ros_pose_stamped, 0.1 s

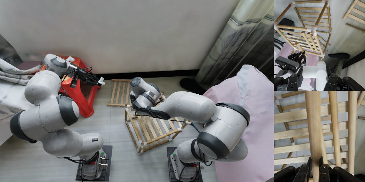R 321 -74 372, 5 -30 -95, 98 22 -2, 18. L 427 287 516, -6 -81 -59, 92 18 -35, 48. Camera -170 26 1345, 54 0 -84, 2 -100 2
right_pose: {position: {x: 0.3212, y: -0.0744, z: 0.3722}, orientation: {x: 0.616, y: 0.773, z: -0.103, w: 0.113}}
right_gripper: {position: 0.0177}
left_pose: {position: {x: 0.4275, y: 0.2870, z: 0.5155}, orientation: {x: 0.503, y: 0.735, z: -0.394, w: 0.227}}
left_gripper: {position: 0.0476}

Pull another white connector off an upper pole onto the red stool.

right_pose: {position: {x: 0.3140, y: -0.0883, z: 0.3544}, orientation: {x: 0.589, y: 0.790, z: -0.105, w: 0.135}}
right_gripper: {position: 0.0001}
left_pose: {position: {x: 0.4426, y: 0.3163, z: 0.5196}, orientation: {x: 0.510, y: 0.755, z: -0.358, w: 0.205}}
left_gripper: {position: 0.0076}
